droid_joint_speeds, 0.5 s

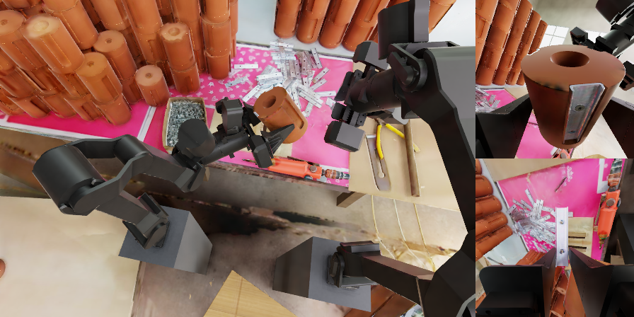R joints 16 75 81 -66 -6 113, 294 -129 241, 44 24 -86, -90 16 -42, 14. L joints -33 87 14 84 23 -28, 262 -23 204, 54 -82 19, -81 -44 39, 74. Camera -68 4 678, 42 8 -91, 20 -98 0

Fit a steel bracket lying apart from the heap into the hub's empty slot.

[0.38, 0.10, 0.44, -0.37, -0.34, 0.71, 1.00, 0.00, 0.00, 0.00, 0.00, 0.00, 0.01, 0.61]
